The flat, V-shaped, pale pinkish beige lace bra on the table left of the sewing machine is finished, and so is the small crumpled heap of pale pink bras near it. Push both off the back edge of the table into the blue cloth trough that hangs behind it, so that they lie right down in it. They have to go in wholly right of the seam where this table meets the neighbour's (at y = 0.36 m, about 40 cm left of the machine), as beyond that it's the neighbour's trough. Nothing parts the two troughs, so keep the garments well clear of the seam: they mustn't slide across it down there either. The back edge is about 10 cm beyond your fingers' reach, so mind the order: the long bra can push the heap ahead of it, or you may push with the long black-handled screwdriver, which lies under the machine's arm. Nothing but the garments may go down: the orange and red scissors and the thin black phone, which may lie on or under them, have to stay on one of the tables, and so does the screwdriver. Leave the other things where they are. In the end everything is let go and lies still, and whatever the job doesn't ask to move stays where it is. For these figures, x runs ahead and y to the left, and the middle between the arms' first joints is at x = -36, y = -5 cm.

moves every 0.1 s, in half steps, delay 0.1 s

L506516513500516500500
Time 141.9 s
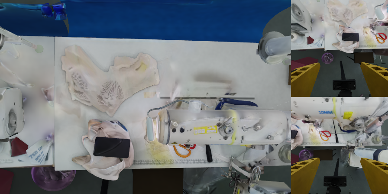C597 R603703150500587549600500499094 L467703153502588547600499498094

L513530526500532500500
L518542536500546500500
L522546538498552499500
L525544540501556498500
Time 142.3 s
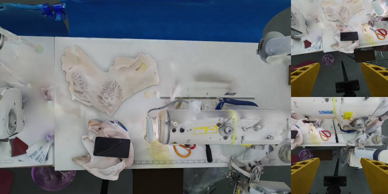C597 R603703150500587549600500499094 L468709158509589544598499482094

L525542540501558498500
L526542539504558498500
L525540540504560498500
L526540539504560498500
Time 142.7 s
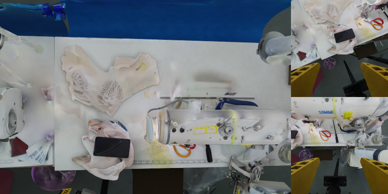C597 R603703150500587549600500499094 L471717164521590539590497457094

L527540541504560498500
L525534545508558498500
L525528547511560497500
L526522550514560496500
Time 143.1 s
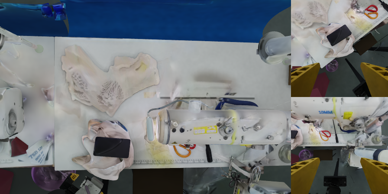C597 R603703150500587549600500499094 L473727169531591527575493434094

L528520551514560496500
L529520549512560495500
L533522547510560494500
L534524548512562495500
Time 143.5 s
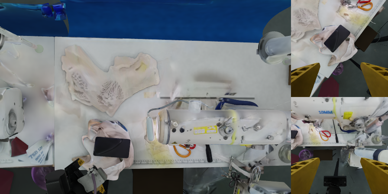C597 R603703150500587549600500499094 L475734176539590518555493417094

L534524548513562494500
L534526548513562494500
L532526549511560493500
L527512537512544495500
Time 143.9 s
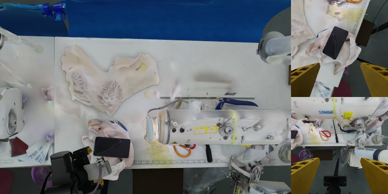C597 R603703150500587549600500499094 L478741183544590505529491405094

L525510533513540494500
L524506530510536494500
L525510533510536494500
L521510527508528495500
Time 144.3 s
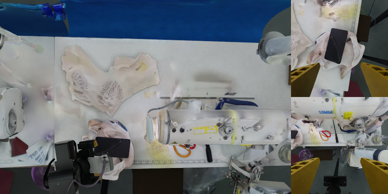C597 R603703150500587549600500499094 L480745187545589499512493401094

L519506523508524495500
L517502522509522496500
L517504522508522495500
L519506518505522496500
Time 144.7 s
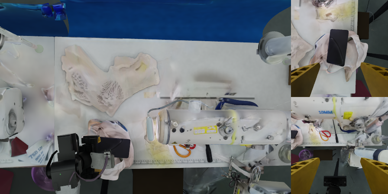C597 R603703150500587549600500499094 L481747189545589495502493400094

L518508520506520497500
L517508519506520497500
L514502515506514497500
L512498512504510498500
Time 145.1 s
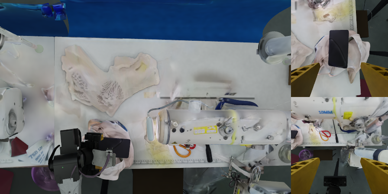C597 R603703150500587549600500499094 L482749191546589492495494400094

L511496509504506498500
L511494509504506498500
L511496509504506498500
L512496507504506498500
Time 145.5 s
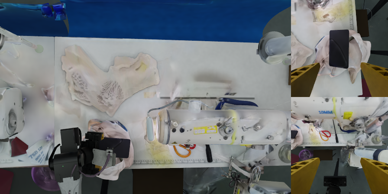C597 R603703150500587549600500499094 L482748191545589492493495400094

L509498505
L507498504
L503498502
L504498500
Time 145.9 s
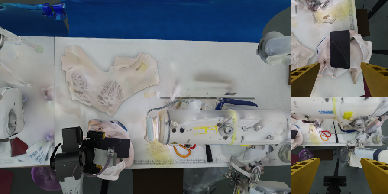C597 R603703150500587549600500499094 L483748192545589493491496400094

L503498499
hold
hold
hold
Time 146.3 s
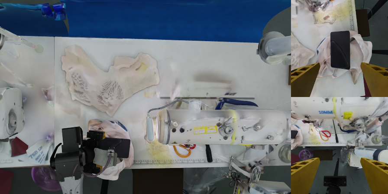C597 R603703150500587549600500499094 L483748192546588493491496400094

hold
L513522501493500500500
L528544503487500502500
L527542502488500500500
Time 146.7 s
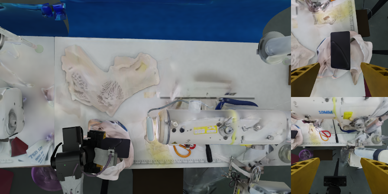C597 R603703150500587549600500499094 L485751192546588490490494401094

L527544502489498503500
L520538505492496502500
L519542504489494503500
L514548499487494502500
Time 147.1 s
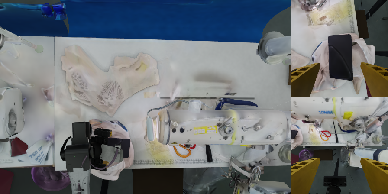C597 R603703150500587549600500499094 L490756192546587484488488401094

L508542498491494504500
L505532496492494502500
L502524492492496502500
L502526492492496502500
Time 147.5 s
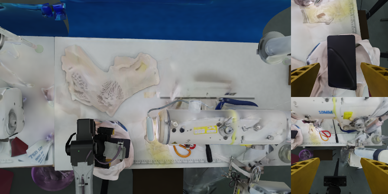C597 R603703150500587549600500499094 L491760192546587483489486402094

L501530491492496502500
L502534489492496502500
L502534489492496502500
L502530489492498502500
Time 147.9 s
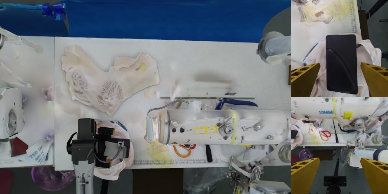C597 R603703150500587549600500499094 L492763191546587481490484402094

L500522493494498503500
L500518496494498503500
L498516496496496502500
L498514499
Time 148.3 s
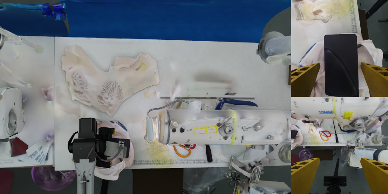C597 R603703150500587549600500499094 L492764191546587480489482402094

L497510498
L498506496
L498502496
hold
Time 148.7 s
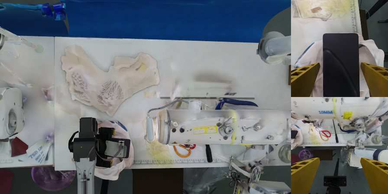C597 R603703150500587549600500499094 L492766190546586479491481402094

hold
L498496499
L498496499
L497496501
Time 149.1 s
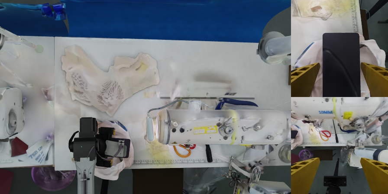C597 R603703150500587549600500499094 L492766190546586479491481402094

L498494499
L497494501
L497496501
L497496501
L497496501
L497496501
L497496501
L497496501
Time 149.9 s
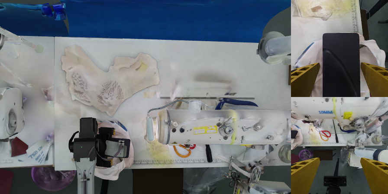C597 R603703150500587549600500499094 L492766190546587479491481402094

hold
hold
hold
hold
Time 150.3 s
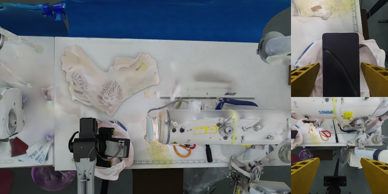C597 R603703150500587549600500499094 L492766190545587480491481402094

hold
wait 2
L500498500500500500466
L502498501500500500466
L501500503500500500484
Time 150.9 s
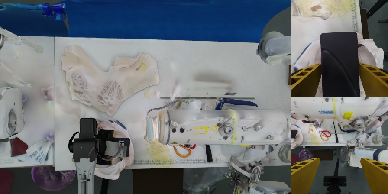C597 R603703150500587549600500499094 L492766190544587479491481402076

L502500504501500498485
L502500504501500498485
L502500504501500498485
L499480509506500497490
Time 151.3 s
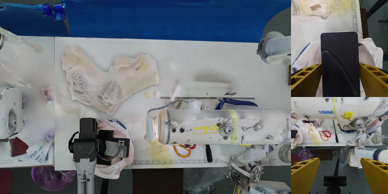C597 R603703150500587549600500499094 L492766190544587479491481402076

L497462512511500497490
L488442516518500497490
L481424517524500495490
L473406514531502495490
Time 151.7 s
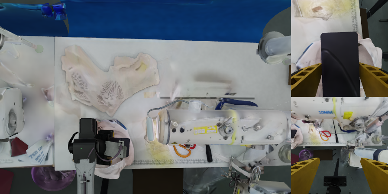C597 R603703150500587549600500499094 L491763191544588482491484402076

L461396512535500495490
L470420508526502495490
L485454503516502496490
L497486501506504494490
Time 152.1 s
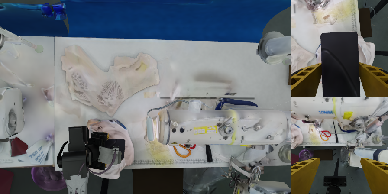C597 R603703150500587549600500499094 L486750193544590494492498400076

L503494499503502495490
L503494499503502495490
L503494499503502495490
L503494499503502495490
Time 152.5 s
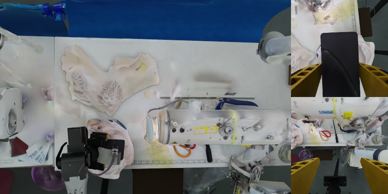C597 R603703150500587549600500499094 L486750193544589494491498400076

L503494499
L500494500
L500494500
L500494500
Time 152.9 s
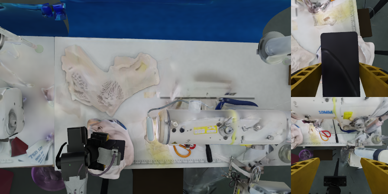C597 R603703150500587549600500499094 L486750192546589494490499400076

L500496500
hold
hold
hold
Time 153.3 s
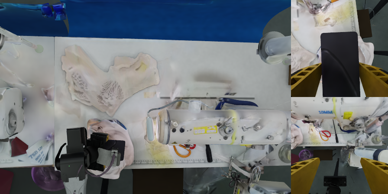C597 R603703150500587549600500499094 L486750192546588495490499400076

hold
L476502505498484499490
L454504508498468499490
L436506511498454499490
L432504509496448500490
L439502508494446499490
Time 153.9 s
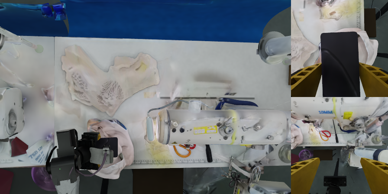C597 R603703150500587549600500499094 L477751194546588505508501400076

L441504509494446499490
L441506509495444497490
L438506510493444496490
L437506509493444496490
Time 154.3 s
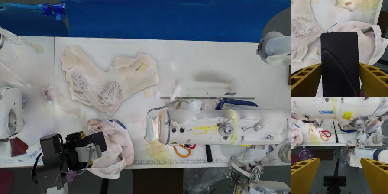C597 R603703150500587549600500499094 L466752196543588517534502406076

L437506512493444496490
L438506510493444496490
L437506509494444499490
L434506510494444499490
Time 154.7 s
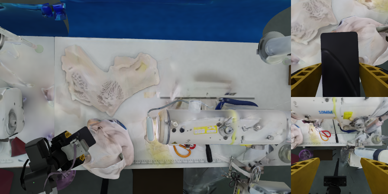C597 R603703150500587549600500499094 L456753198539588529558501419076

L429508510493442500490
L428510508493442500490
L426510507493442500490
L426510507493442500490
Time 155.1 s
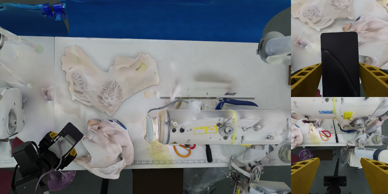C597 R603703150500587549600500499094 L445754199531587537578500437076

L425508509493442500490
L427510510495440501490
L426514512495440501490
L429528510493444500490
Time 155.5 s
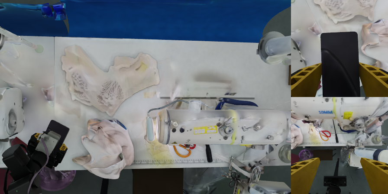C597 R603703150500587549600500499094 L434754201520587545592499460076

L430540508493448500490
L440568507491464499490
L451590504488476500490
L467596501487486499490
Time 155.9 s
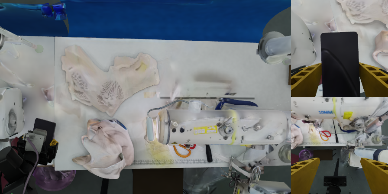C597 R603703150500587549600500499094 L425755204511586550597501477076

L476602497485490498490
L480594498487492499490
L481584500488492500490
L483578497488494500490
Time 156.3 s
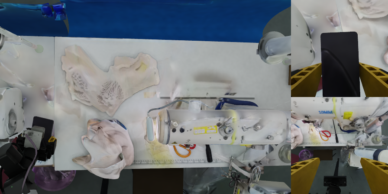C597 R603703150500587549600500499094 L423764204511586549598500478076

L487570495488494500490
L487568495488494500490
L490566494488494500490
L491568495488494500490
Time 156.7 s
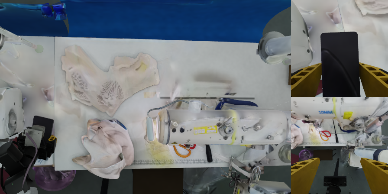C597 R603703150500587549600500499094 L423767204511586549598500479076

L492570493488494500490
L491570495488494500490
L492566493488494500490
L492560493488494500490
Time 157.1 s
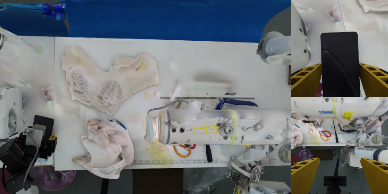C597 R603703150500587549600500499094 L423770205511587549598500479076

L492554493488494500490
L491552495488494500490
L491550495488494500490
L491550495488494500490
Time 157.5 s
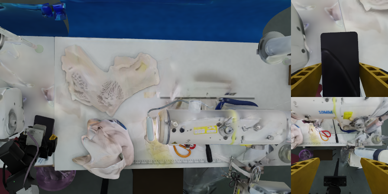C597 R603703150500587549600500499094 L423771204511587548598499479076

L490540497492496502490
L493518500
L496506502
hold
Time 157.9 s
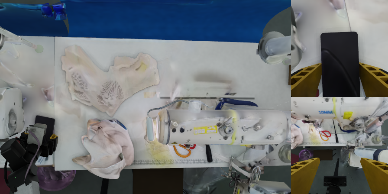C597 R603703150500587549600500499094 L422776203509589545598499481076

hold
hold
hold
L501500503501500498519
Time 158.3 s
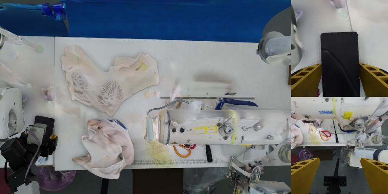C597 R603703150500587549600500499094 L421776203509589545598499481076

L500500500501500498519
L503500499499500497514
L500506500
L497506501
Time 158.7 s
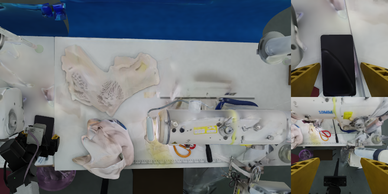C597 R603703150500587549600500499094 L422776203510588545598498481093

L496506500
L496504500
L497466498502500501500
L499426497504500500500
L504390498509500501500
L507358504515500502500
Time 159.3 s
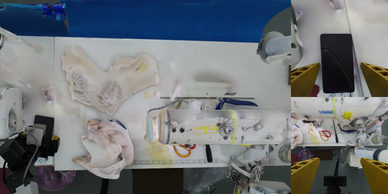C597 R603703150500587549600500499094 L422774202512590542598496482094

L534340520524498503500
L531362525526498504500
L557372529523498500500
L577406534520498498500
